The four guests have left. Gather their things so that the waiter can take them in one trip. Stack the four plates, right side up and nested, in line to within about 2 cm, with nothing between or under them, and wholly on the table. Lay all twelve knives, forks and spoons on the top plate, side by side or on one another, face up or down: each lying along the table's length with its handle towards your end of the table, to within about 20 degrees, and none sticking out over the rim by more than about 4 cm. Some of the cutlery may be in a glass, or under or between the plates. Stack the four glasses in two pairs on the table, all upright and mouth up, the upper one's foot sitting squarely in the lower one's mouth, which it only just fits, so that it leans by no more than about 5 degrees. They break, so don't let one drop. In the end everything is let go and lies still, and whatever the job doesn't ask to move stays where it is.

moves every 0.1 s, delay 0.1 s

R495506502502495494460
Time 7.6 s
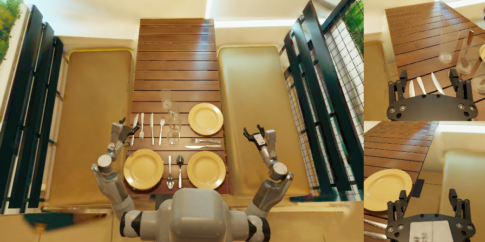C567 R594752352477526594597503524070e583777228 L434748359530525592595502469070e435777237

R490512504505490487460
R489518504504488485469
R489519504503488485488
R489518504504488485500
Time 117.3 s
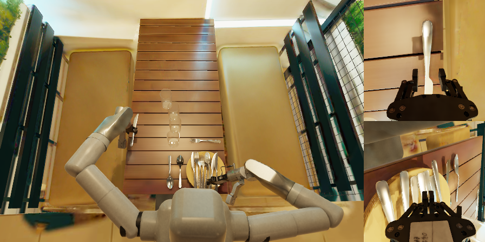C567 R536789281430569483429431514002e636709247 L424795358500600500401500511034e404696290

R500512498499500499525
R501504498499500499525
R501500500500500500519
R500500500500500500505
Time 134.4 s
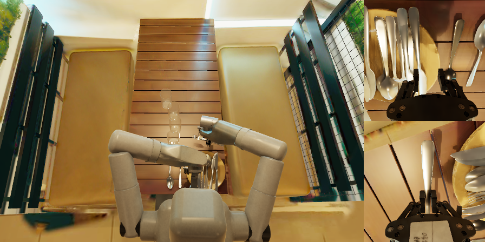C567 R544786340516598493465499406009e585684300 L510784296501600494400501499031e441679304

R501483481500517500492 L467508512497499501500
R505484483502518498492 L468509512497499501500
R505488479501518498492e494470486 L468509511496498500500
R505491478501517498492e491470485 L469509511496498500500
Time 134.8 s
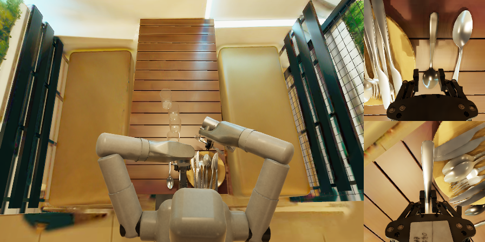C567 R543780330512599488440497420009e584673295 L497787300500599489400500498031e431679301

R505494479502517498492 L469509511497498500500
R505496477501517498492 L469509512497498500500
R506498477501517498492 L474515509496497500500
R506499477501517498492e501486488 L480521506496497500500
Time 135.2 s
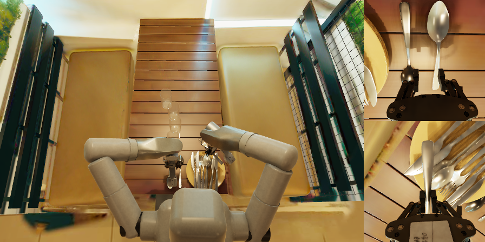C567 R544779320509599485421498439009e581663290 L486791305501599485400500496031e422682299

R506501476500517498492e512493491 L489515501e490518501
R502502475500518500492 L496506500e492514501
R502504475500518500492 L501501499
R503505475500517500492e522502493
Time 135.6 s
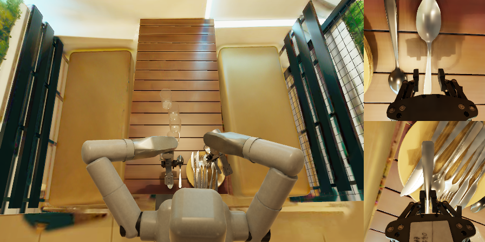C567 R545780310506598483407500463009e584659286 L483795305501598483400500495031e419686298

R503508476500518500492e524506495
R500510476500518501492
R501514476500518500492
R503516477499518499492e522515501
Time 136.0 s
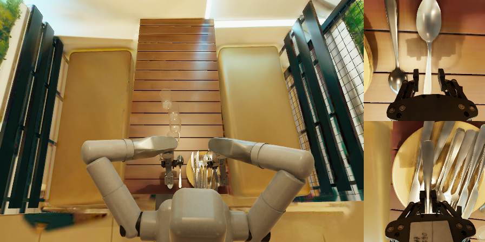C567 R546783301502599484401500490009e592662284 L483795305501598483400500495031e418686298

R501520482499515500492e522522506
R498524488499513501492 Le497506500
R499522493499507501492 Le497506500
R501519496e514526510
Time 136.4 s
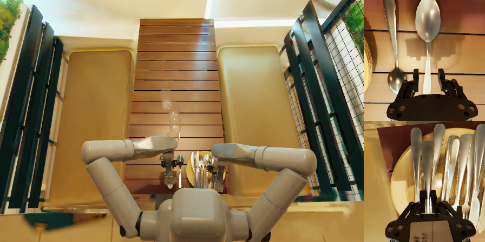C567 R546792296498599483400499508009e598669286 L483795305501598483400500495031e418687298

R501511499499500499514e518526505
R497504499499501501509
R497500501501501501506
Re514515498
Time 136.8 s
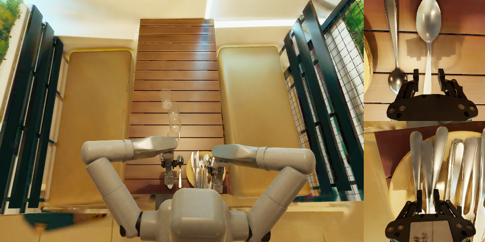C567 R547794296498598482400500508018e603675287 L483795305501598483400500495031e418688298

R500491501e519515494
R498484500
R497487501
R499489503e512510495
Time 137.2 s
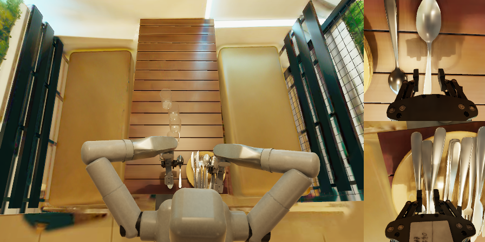C567 R547790296498598483400500509018e608678285 L483795305501598483400500495031e418688298

R500488501e515514494
R497489500
R498491500
R500493501
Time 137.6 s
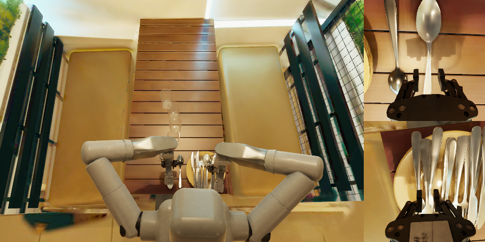C567 R547786296498598482400500508018e611680283 L483795305501598483400500495031e418688298

R500493501e505504497
R500493501e505504498
R499493500
R500495500
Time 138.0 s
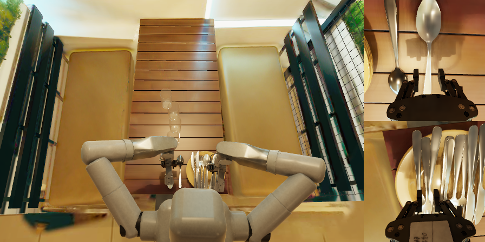C567 R547783296498598482400500508018e613680282 L483795305501598483400500495031e418688298

R499497501
hold
hold
hold
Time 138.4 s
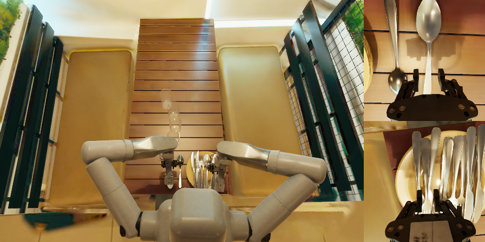C567 R547782296498598483400500508018e613680282 L483795305501598483400500495031e418688299

L499510498
L498519497500502500500
L498522495
L499520495
L499515496
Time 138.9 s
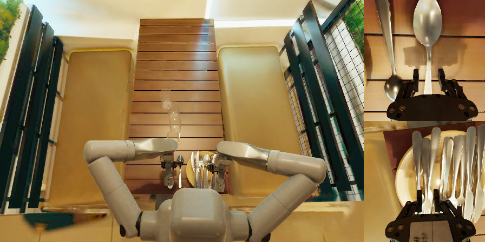C567 R547782296498598483400500508018e613680282 L482802304501599483400500497031e418692300

L499511497e496514501
L500506499500500500486e495513500
L501503498500499500486
L500502499500499500483
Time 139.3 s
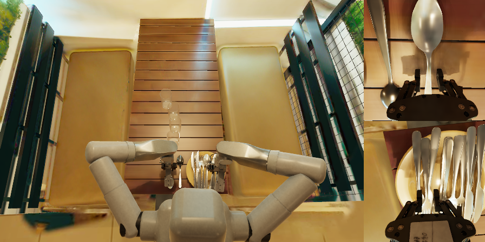C567 R547782296498598483400500508018e613680282 L482805304500599483400500496020e418695300

L500502499499500500490
L500502499500500500485
L500502499500500500490
L500492499500501500491
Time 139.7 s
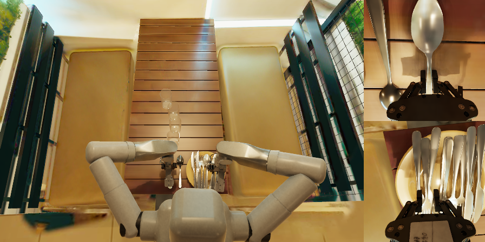C567 R547782296498598483400500508018e613680282 L482805303500599483400500496010e417695300

L501482499500501500491
L501472501500500499491
L501469502
L501481502
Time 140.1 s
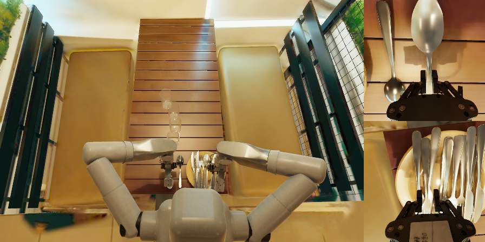C567 R547782296498598483400500508018e613680282 L482796303500598482400500496010e416692299

L501493501
hold
hold
hold
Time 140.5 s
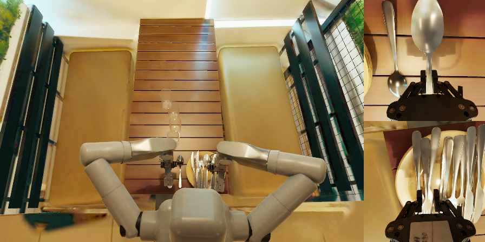C567 R547782296498598483400500508018e614680281 L482795303501599483400500496010e415690297

R510498507 L504497499499493500491
R520497514 L507494499497486500491
R526496521 L510494500497484500491
R527496521 L511496501497482500491e506493502
R527495521 L511497499496482500491e507493502
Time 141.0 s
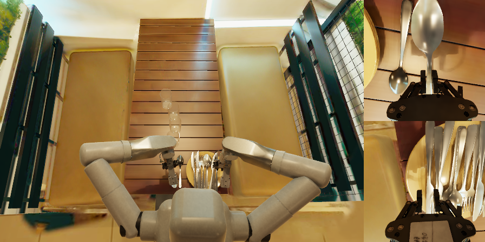C567 R555781303498598482400500507018e617681278 L486792302506597478404500472010e415690298

R527495520 L509498501497482501491
R528496521 L510499500497482500491
R528496521 L512498499496482500491
R527496520 L512498499496481500491
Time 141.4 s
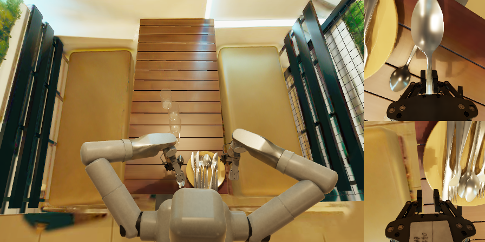C567 R566779311498598482400500507018e620682274 L490791301511596475415496447010e416689298

R527496520 L512498500497481499491
R517498512 L512498499496482499491
R507499505 L512498498496482500491e500503500
R502500501 L512498500497482500491
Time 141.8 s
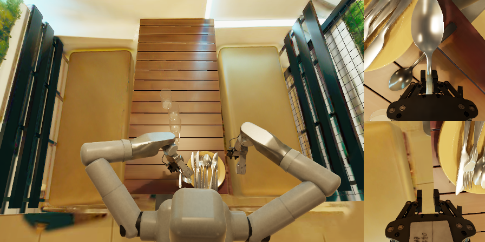C567 R572777315498598483400500508018e622683273 L495790301519595473434492426010e415691298

R502500500 L511498499497482500491
L512498498496482499491
L512498498496482499491
L512498499496482500491
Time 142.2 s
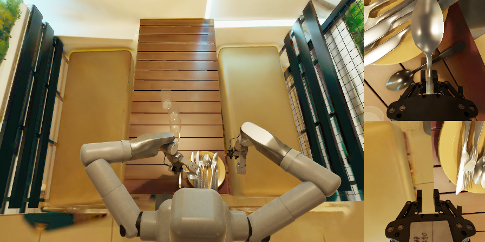C567 R572777316498599483400500508018e622683272 L500789300526593475456488411010e414694298

L511498498496482500491
L511498498497482499491
L512498498496482499491
L512498497496482500491
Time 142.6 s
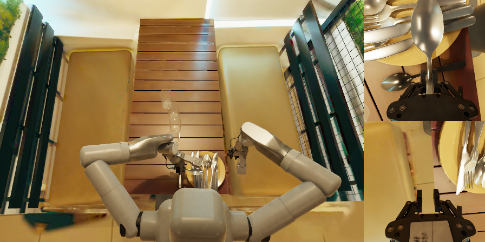C567 R573777315498598483400500508018e622683272 L505788300533592477482482403010e411699297

L511498498496482500491
L511497497496482499491
L512498498496482499491
L512498497496482500491e501503501
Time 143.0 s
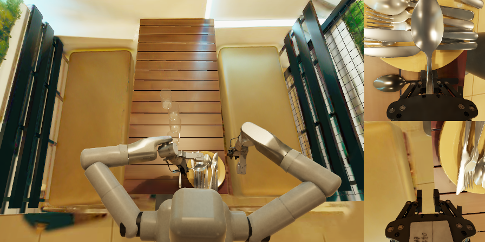C567 R573777315498598483400500508018e622683272 L509787299539590482510477403010e410705296

L511498498496482500491e503495502
L509499499497483501491
L510499498497482501491
L511498497497483500491
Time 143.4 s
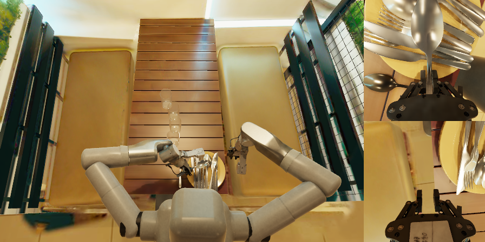C567 R573777315498598483400500508018e622683272 L514786299543590489537471412010e410705296

L511498497497483500491
L511498498496482500491
L511499497496483500491
L510499497497483500491
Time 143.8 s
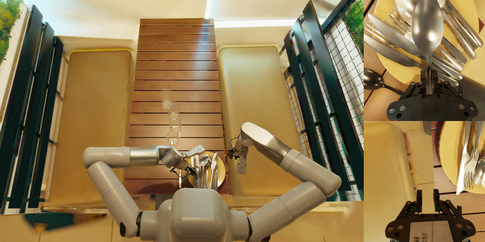C567 R573777315498598483400500508018e622683272 L519785299546589496559466427010e412706298

L510499496496483501491
L510499496496483501491
L511498497497482500491
L511498496496482500491
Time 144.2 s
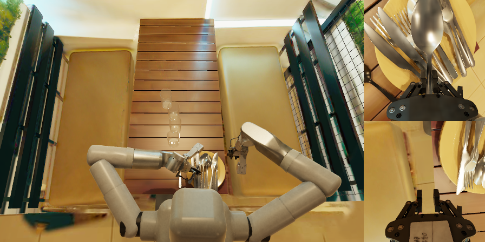C567 R573777315498598483400500508018e622683272 L522784300545589505577465447010e415711299

L514499492494482498491
L516499491493482497491e513541496
L513499494495483499491e517525501
L513501494495482499491
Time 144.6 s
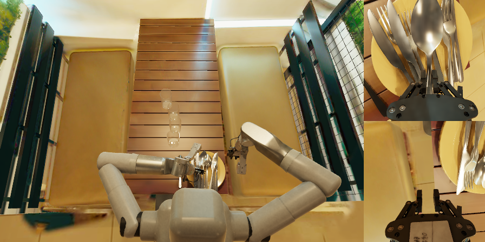C567 R573777315498598483400500508018e622683272 L527784298544589511588460474010e419729298

L511503495496483500491
L508509496496485500491
L505514497496487500491
L501519497498493501491
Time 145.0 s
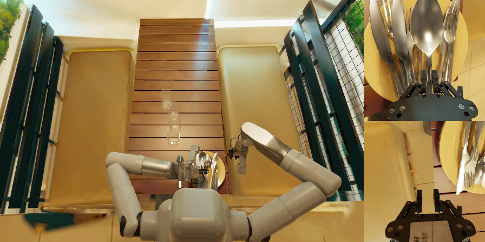C567 R573777315498598483400500508018e622683272 L530786298541590517591459498010e424735299

L500519497
L500512497499500500514
L499505498499500500508
L499501499500500500505
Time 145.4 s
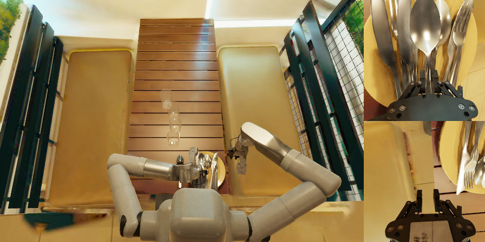C567 R573777315498598483400500508018e622683272 L531791297541590517591459499018e425737298

hold
L498492498
L497484498
L499486501
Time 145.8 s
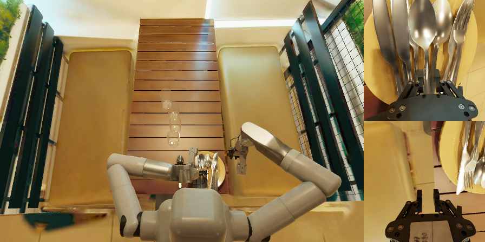C567 R573777315498598483400500508018e622683272 L530788296541590516591459499017e425736298

L499488501
L497489500
L498488501
L498491501
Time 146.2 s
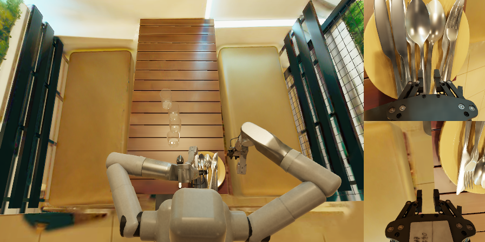C567 R573777315498598483400500508018e622683272 L529783297541590517591459499017e424734299

L499492500
L499493500
L499493500
L499493500
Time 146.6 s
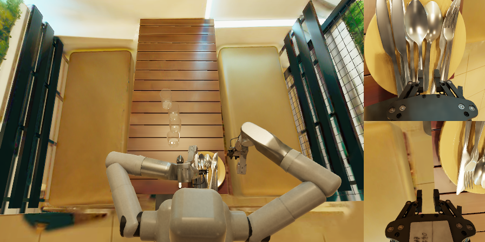C567 R573777315498598483400500508018e622683272 L529781297541590517591459499017e424733299

L499494499
L500497499
hold
hold
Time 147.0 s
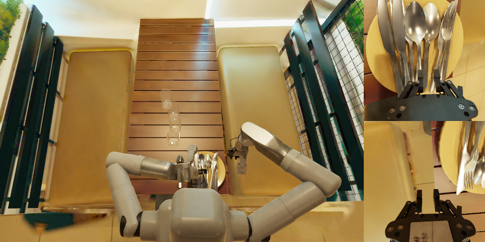C567 R573777315498598483400500508018e622683272 L529779297541590517591458499017e424734299

hold
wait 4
R488502496499499500521 L493494509503503500507
R476504491498499500521 L487487518507506499507
R468506487497498500514 L483483524509506498505
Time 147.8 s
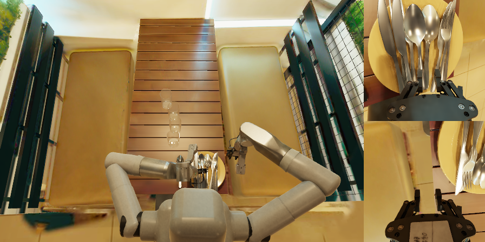C567 R569778314498598482400500508036e620682274 L526777300542589519591459493023e421733297

R467506486497498500500 L483481525509506498500
R467506486 L482481526509506498500
R467506486498498500500 L482481525509506498500
R467506485497498500500 L482482526510506498500
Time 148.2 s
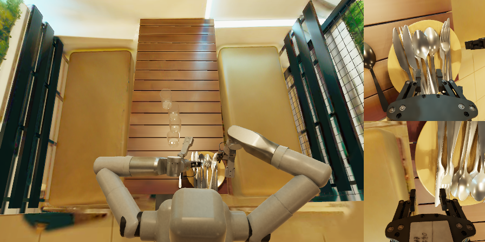C567 R556780309499598479400500507039e613681281 L519769310546585526588459477024e411730292

R467506485497498500500 L482482525510506498500
R467507485 L481482526510505499500e476477485
R467507485498498501500 L481482527510505499500e477477485
R467506485497498501500 L479485529510505500500
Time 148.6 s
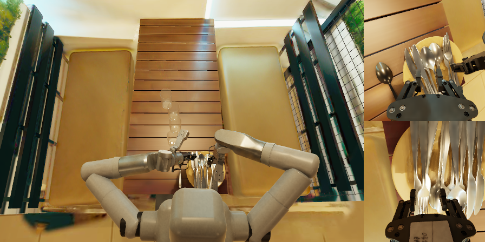C567 R543782304499597477400500506039e605680288 L512762319551579532584461463024e401724285

R467506485497499500500 L479487529510505500500
R467506486498499500500 L480487529511505500500
R467506487498498500500e470498516 L480488529510505500500
R467506487497498500500e468497515 L480489528510505500500
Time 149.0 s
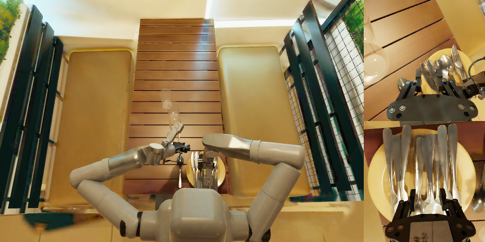C567 R530785298499596473400500505039e595681295 L505757330555574539580468449024e395720278

R469506487 L479491529510504500500
R468506487498499500500 L479493528509504500500
R467506486497499501500 L479495529509504501500
R467506486 L479496530510504501500
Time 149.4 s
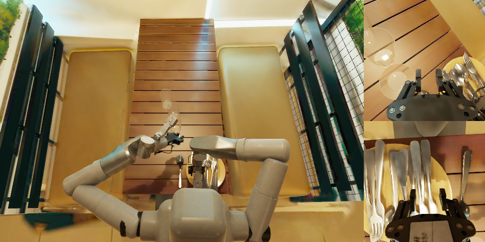C567 R517787293499595470400500503039e583681300 L497753342558568546576477439024e391719273

R467506486498499500500e469506510 L480497529510504501500
R467506486497498500500 L479498528510504501500
R467507487 L479498528510504501500
R472513487498499500500 L479499529509503501500
